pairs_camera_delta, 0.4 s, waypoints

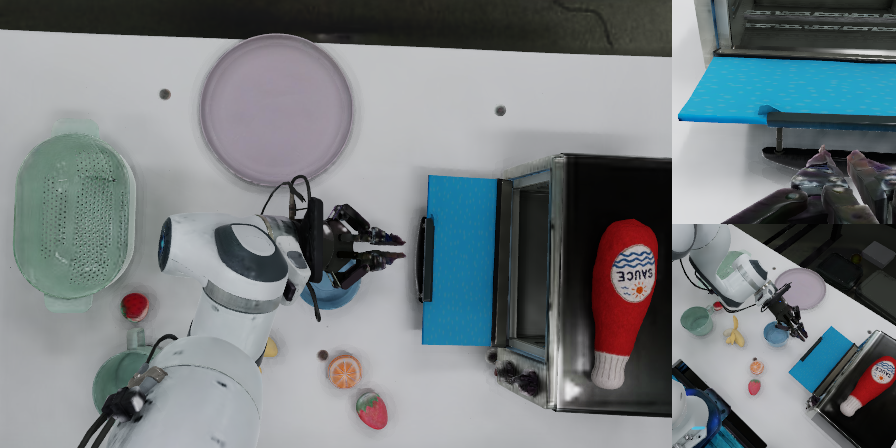R 102 41 989, 81 6 58, -2 100 -8, 10. Camera 1063, 4 -5 -100

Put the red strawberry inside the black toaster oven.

position x=-12 y=+57 z=-14 rotation rx=-12.0 ry=-13.6 rz=-17.9 grip=+19
